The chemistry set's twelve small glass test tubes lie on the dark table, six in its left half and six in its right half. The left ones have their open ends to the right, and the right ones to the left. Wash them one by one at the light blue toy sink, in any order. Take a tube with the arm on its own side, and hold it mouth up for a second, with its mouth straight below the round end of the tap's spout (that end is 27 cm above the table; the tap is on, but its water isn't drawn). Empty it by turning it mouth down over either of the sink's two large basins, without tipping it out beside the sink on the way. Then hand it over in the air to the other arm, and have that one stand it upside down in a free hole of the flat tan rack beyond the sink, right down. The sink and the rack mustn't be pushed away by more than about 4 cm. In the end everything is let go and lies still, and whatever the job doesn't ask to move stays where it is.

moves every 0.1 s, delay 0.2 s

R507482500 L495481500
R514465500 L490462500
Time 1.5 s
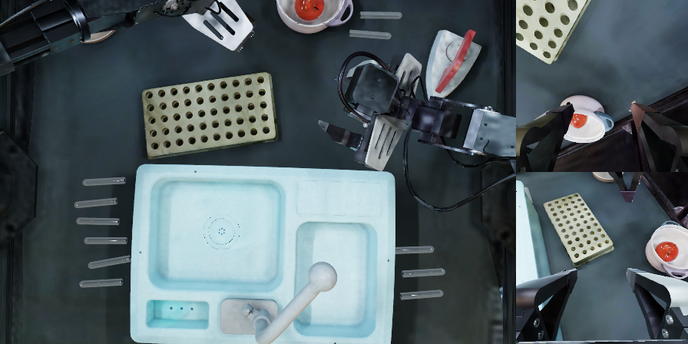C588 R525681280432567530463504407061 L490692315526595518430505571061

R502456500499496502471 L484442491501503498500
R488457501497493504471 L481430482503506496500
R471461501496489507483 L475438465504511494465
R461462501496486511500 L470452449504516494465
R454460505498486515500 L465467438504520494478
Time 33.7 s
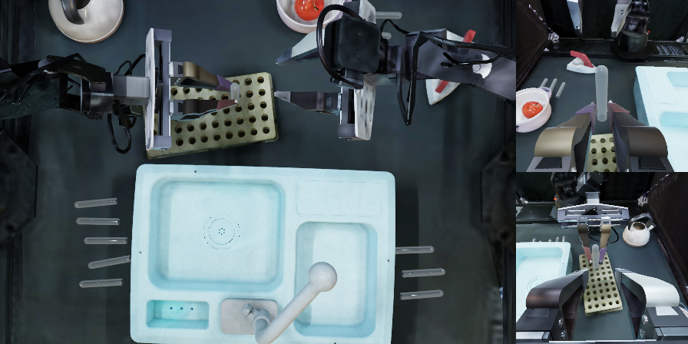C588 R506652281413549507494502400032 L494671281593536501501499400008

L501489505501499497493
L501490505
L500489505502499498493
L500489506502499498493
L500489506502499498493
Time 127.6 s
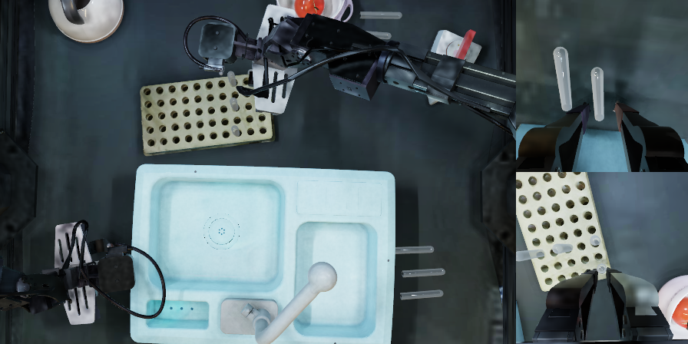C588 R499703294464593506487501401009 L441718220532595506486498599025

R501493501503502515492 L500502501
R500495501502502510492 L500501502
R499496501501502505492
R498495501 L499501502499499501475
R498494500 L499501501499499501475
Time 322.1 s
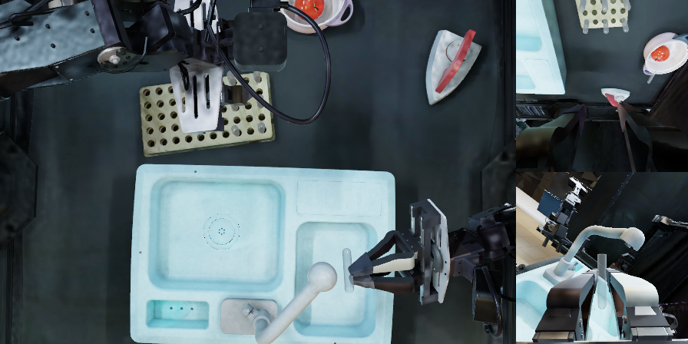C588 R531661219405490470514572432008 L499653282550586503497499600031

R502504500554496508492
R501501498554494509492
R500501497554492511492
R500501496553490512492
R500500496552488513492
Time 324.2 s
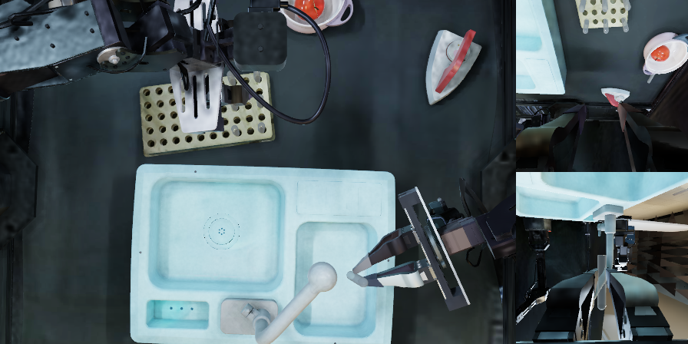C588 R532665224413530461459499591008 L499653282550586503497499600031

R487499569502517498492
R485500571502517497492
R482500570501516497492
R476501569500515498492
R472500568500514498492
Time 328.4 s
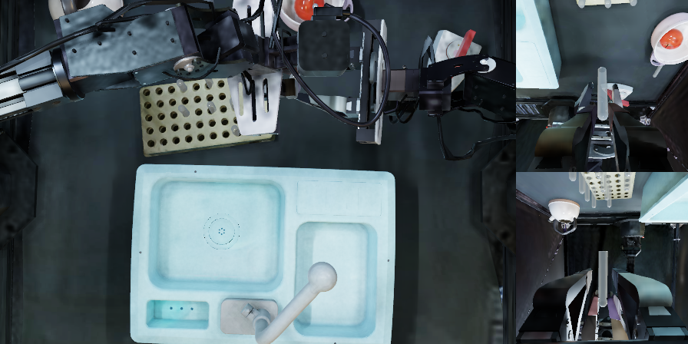C588 R513667285407535505505499600024 L513659282550586503496498600008

R511495497
R522491496
R530487506496506501500
R532488515493512501500
R527487531484524504500
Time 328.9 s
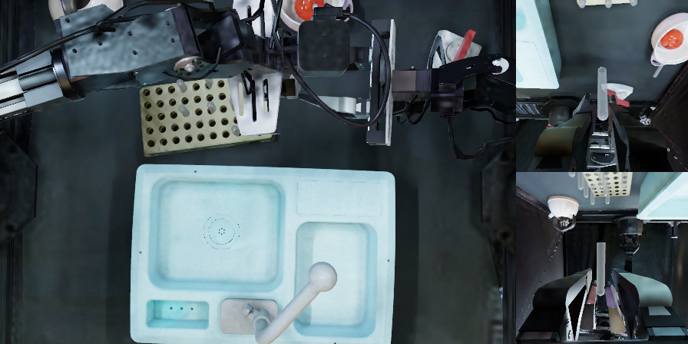C588 R518662285406534506506500600024 L514659282550586503496498600008

R522488543477533506500
R522492548470539508500 L483511506500499505493
R524495550466542510500 L468521512500498510493
R527499543463543511500 L448529518500497516493
R528503534462542512500 L434529523500496518493
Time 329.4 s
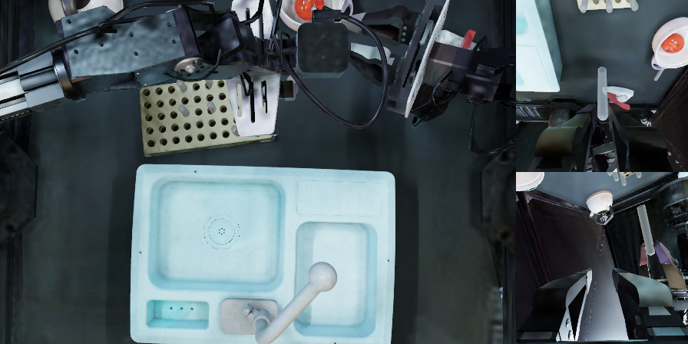C588 R529657302414533539550537579024 L510663282545589502496499600008

R529509522461540513500 L427529521499496519493
R530514513460539513500 L426528517499496520493
R530520502458538512500 L430530512498496518493
R529523494457537512500 L435530508498497515493
R528527495457538509500 L448533506499497509493
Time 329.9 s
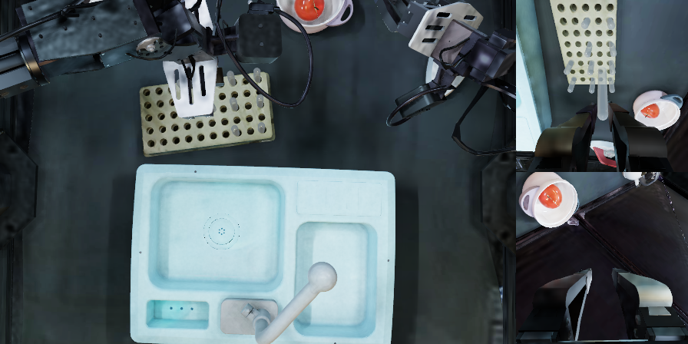C588 R542661312440551561566575503024 L481677290518598502491499600008

R528530500457538506500 L458535503499498505493
R530534516456539503500 L474536502500499499493
R532537529456540501500 L484536501501499496493
R530535537455537503500 L491530501501499495493
R528534539455534506500 L493523501501500496493
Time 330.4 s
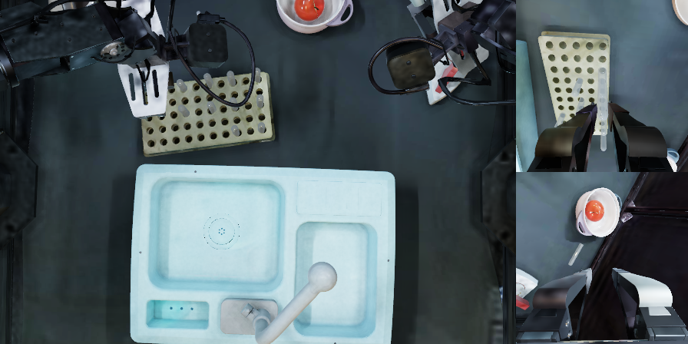C588 R553673315467584544538554425024 L466693291512599502489500599008

R521530536461527510500 L494513501
R516528532466523513500 L495506501
R504527519479514510500 L496502501
R495527508490507505500 L495502501
R490521500496501502500 L495502500
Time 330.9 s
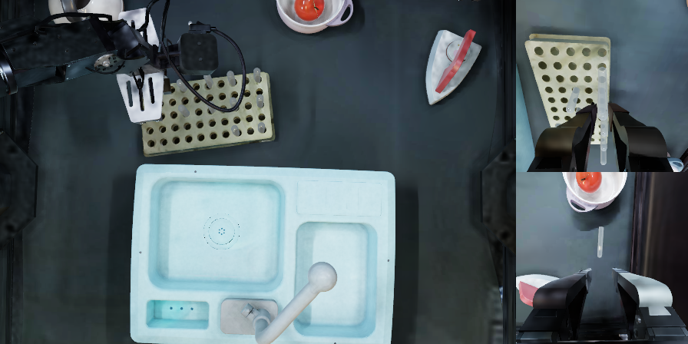C588 R563686332467594506497505400024 L465698291517599503489499599008

R490517498 L495502500
R494510497 L496502500
R496505497 L495502501
R498503496 L495502501
R498501496 L496502500
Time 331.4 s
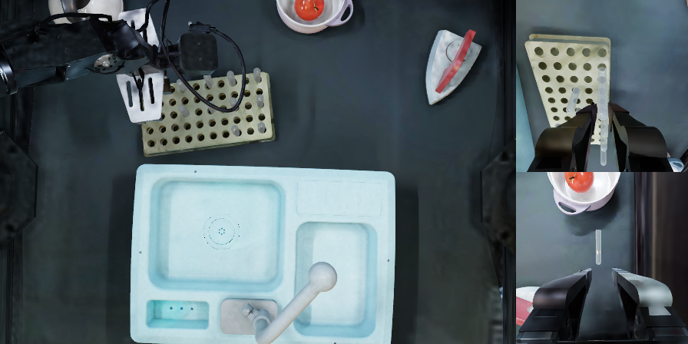C588 R560693333465594504496502400024 L465698291517599503489499599008

R498501495 L496502500
R498501495 L495502501
R498501495 L495502501
R499501495 L496501501
R499501495 L496501501
R500501496 L496502500
R500500497 L496502500
L496502500
L495502501
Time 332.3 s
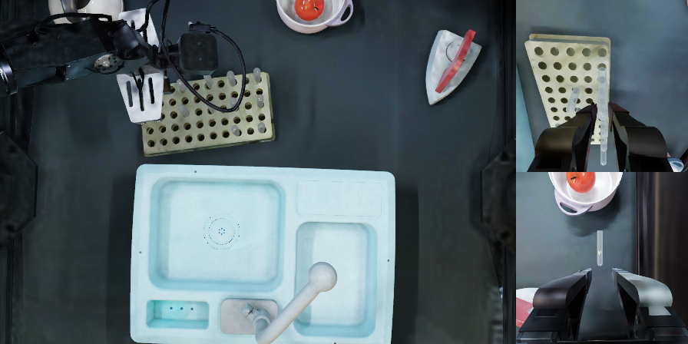C588 R560693332465594503496501400024 L465698291516599503489499599008

L496502500
L497501501
L497501501
L496501501
L497501501
L497501501
L497501501
L497500501
L497500501
L497500501
L497500501
L498500500
L498500500
L498500500
R494514500 L498502500
R487528500 L497505500500499499493
R485536500 L497506501
R485539500 L497507501
R486537501 L497506501500500499493
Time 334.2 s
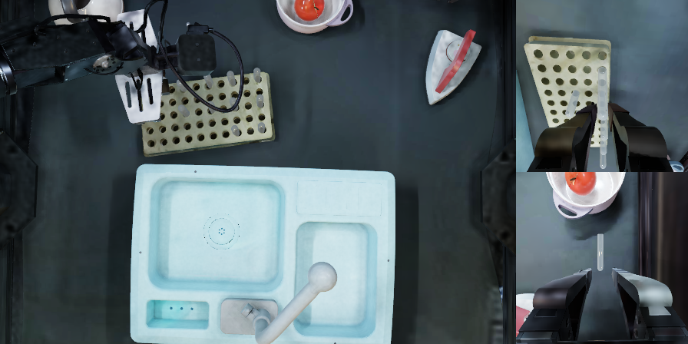C588 R556699332465594503497503400024 L464699291517599503489499599008

R491528501 L497506500
R492524500 L497506500500500499493
R494523500 L497506501500500498493
R495519499 L498504501
R496517499 L496503501500499497493
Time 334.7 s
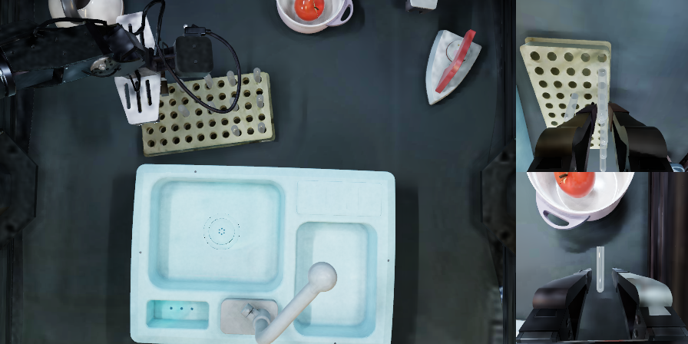C588 R551710332465594503497502400024 L464701291519598503489499599008

R497516499 L497501500501499494493
R498514499 L495501500501499489493
R499513500 L494500500502500486493
R499511499 L492501500502499484493
R499510499 L492502500501498484493
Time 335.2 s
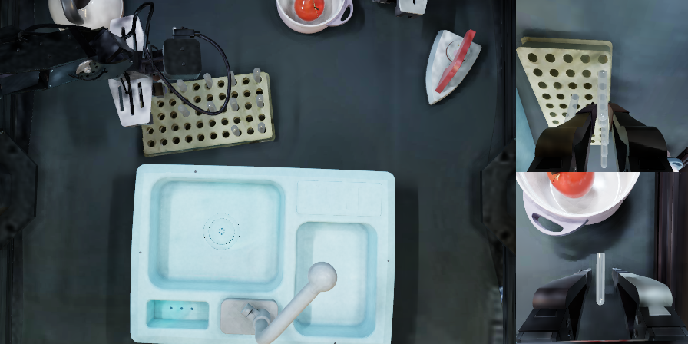C588 R549714332465594503497502400024 L463702290531595504490499599008

R500507500 L493503500501498485493
R500506499 L493504500500497488493
R501505500 L495505499499497493493
R501505500 L497505499499497497493
R501505500500501500475 L498504499
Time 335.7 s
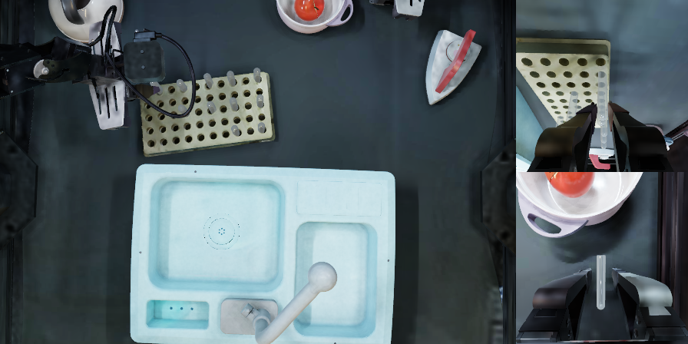C588 R548715332465594503497502400024 L461702291550586507489498599008

R501505500500501500475 L498504499
R502505499499500500488 L498503499
R502505499499500499492 L498503498
R502505499499501499492 L498503498
R502505499499501499492 L498503499
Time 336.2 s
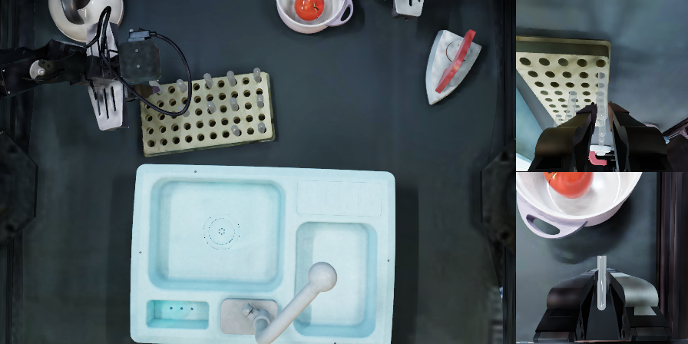C588 R548715333464593504497503400008 L461702291551586508488498599008

R503505499 L498504498
R503505498 L499504498
R503505499 L498504498
R503505499 L498504498
R503505499 L498503498
R503505499 L498504498
R503505499 L498504498
R503505499 L499503497
R503505499 L498503498
R502504499 L498504498
R503505499 L498504498
R503505499 L498503498
R503505499 L498504498
R503505499 L498504497
R503505499 L498503498
R502504500 L498503498
R502504499 L498504498
R503505499 L498504498
R503505499 L498504498
R502504499 L498504498
R502504499 L498504498
R502504499 L498504498
R502504499 L498503498
R502504499 L498503498
R502504499 L499502499
R502504499 L499502499
R502504499 L499502499
R506489499 L499505499
R510474499 L499507499
R511448494 L499507500
R512430492 L499506500
R505426483504501502493 L500504500
R500430476506501502493 L500503500
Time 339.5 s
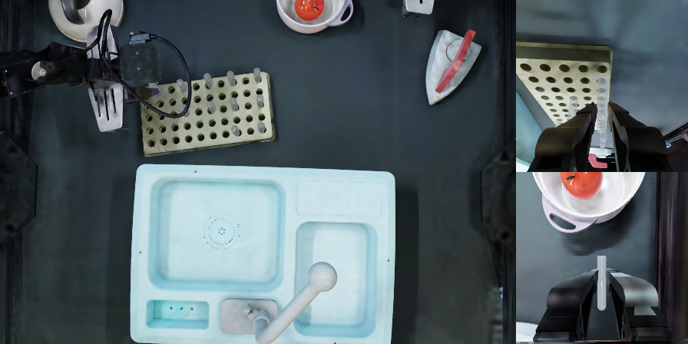C588 R551702329466594502497501400008 L461704290551586507488499599008

R486444463511503504493 L499503500500500501514
R472457452515503506493 L499502500500501501512
R462468442518501512493 L499502499499501501509
R459472437519500517493
R465474433517499523493
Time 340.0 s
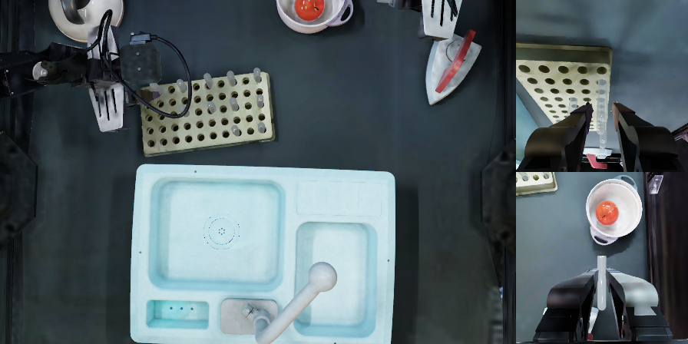C588 R544679311458589519492517402008 L460705290550586507488499599019

R470474430514497527493
R479474428509495530493 L499494501
R484474425505492532493 L497487501
R489477427500490532493 L496475502
R491480429497487532493 L496467502
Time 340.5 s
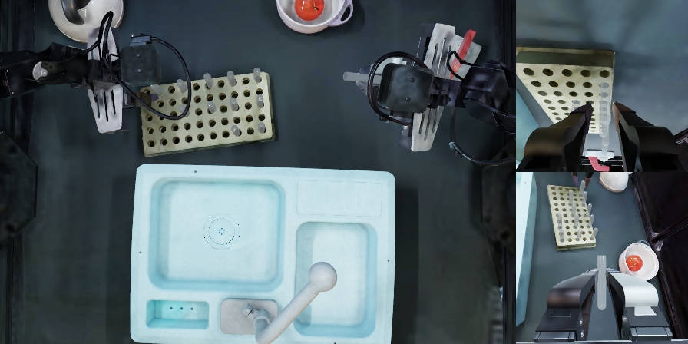C588 R533667278425559529486529405008 L459704289549587505489500599019

R488487438494488529493 L497454502
R484492445492488527493 L497445502501501498500
R479499452494488524493 L505438503502502498500
R477504456495488521493 L512435504
R483506458494489520493 L531438502502503500513
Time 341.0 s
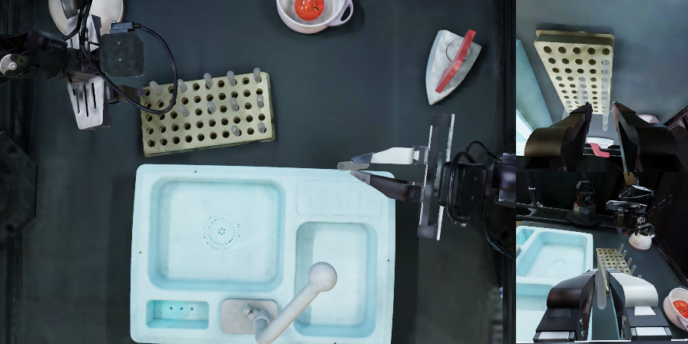C588 R529661251403521510493516401008 L458686289550587504489501599019

R489507459493489519493 L548442500502505500513
R498505459493489519493 L563451493501506500507
R504505459493489519493 L570455490501505499500
R508502462493489517493 L568461484501504499500
R510499467493490516493 L564464481502503498500
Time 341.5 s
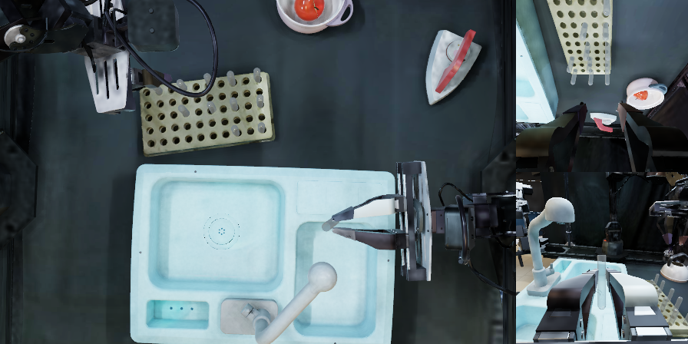C588 R526662233401491493507505400008 L478664289549587503493501600031

R498496477495493510493 L550472483502503498500
R486495485498496505493 L539477485502502498500
R479495491 L523484491
R480496493 L511488496
R486498496 L505491499
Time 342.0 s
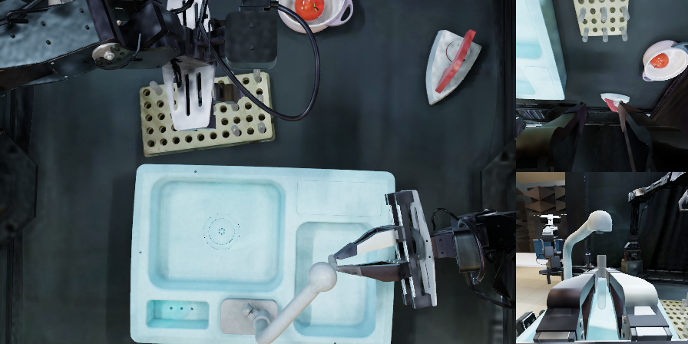C588 R525660224404476485515501401008 L498655282549587502497499600031

R492500498 L503491499
R496502499 L503492499
R497502500 L503492499
R497502500 L503492499
R497501500 L503492499
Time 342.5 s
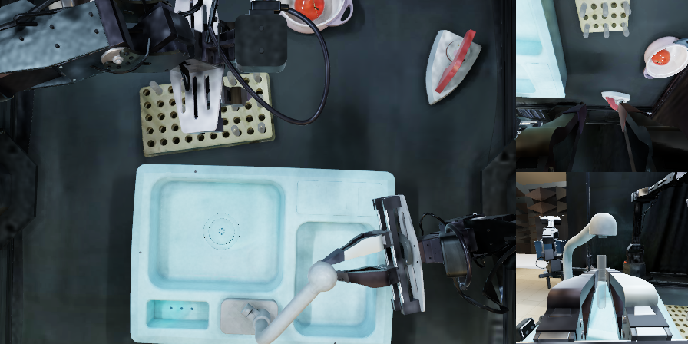C588 R522660222404476485516501401008 L498655282549587502497499600031

R497501500 L503492499
R497501500 L503492499
R497502500 L502494499
R497502500 L501495499
R497500500 L501496499
R497500500 L500497499
R498500500 L500497500
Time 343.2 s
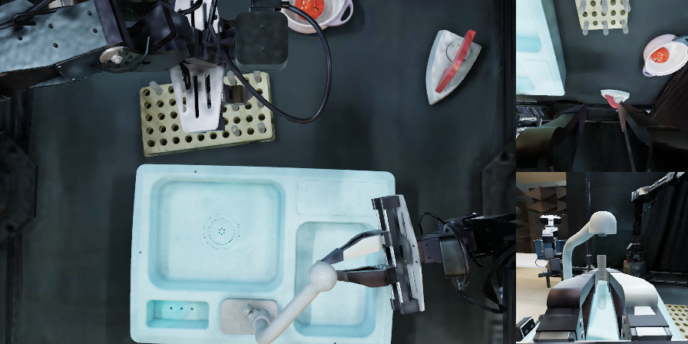C588 R522660222404476485516501401008 L499654282550587503497499600031

L500498499
R498501499 L500498499
R498500499 L500498499
L500498499
L500498499
L500498499
R498500499 L500497500
L499498500
L500498500
L500497500
L499498500
hold
L500498500
L500498500
L499498500
L499498500
L500498499
L500498500
R513501499512499498493 L499498500
R527501497525499497493 L499498500
R531503496540499498493
R528507493549499500493 L499498500
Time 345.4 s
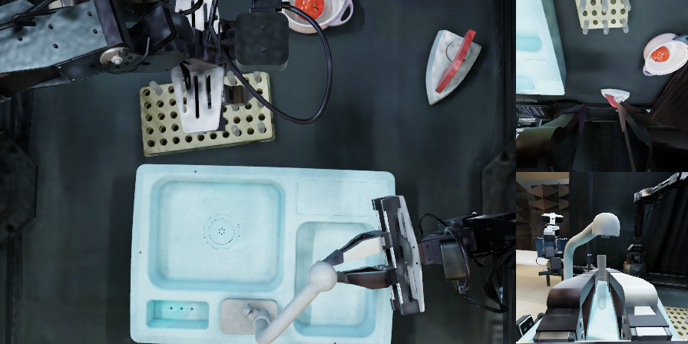C588 R525659222404479481516514402008 L499654282550587503497499600031

R517509494553499502493 L500498500
R510508494555498504493 L500498500
R505508497555497505493
R503507498555497506493
R502505499555496508493
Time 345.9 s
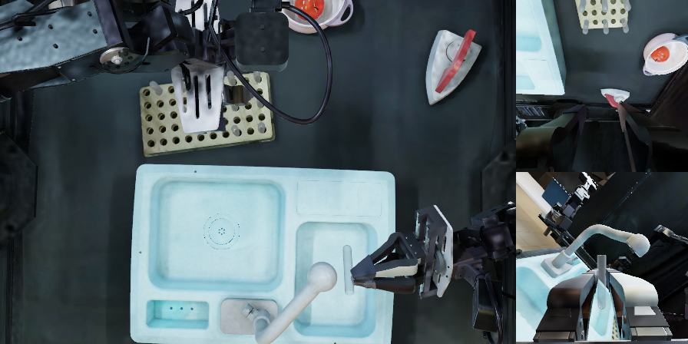C588 R532662219406494468513583446008 L499654282550587503497499600031

R501502498555494510493
R501501497554492511493
R500501497553491512493
R500500496553489513493
R500501496553488513493
